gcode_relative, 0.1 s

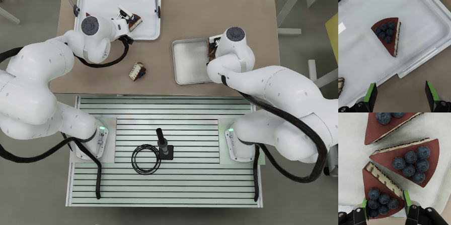R 300 -258 29, 0 -1 -100, 26 -97 1, 58. L 461 222 75, 42 -17 -89, -53 -84 -9, 87. Camera -168 -22 1148, 21 1 -98, 2 -100 0

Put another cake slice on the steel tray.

T1 G91 G1 X0.2 Y0.2 Z0.5 A-0.1 B0.1 C0.1 S57.6
T2 G91 G1 X0.0 Y0.0 Z0.0 A0.0 B0.0 C0.0 S87.1
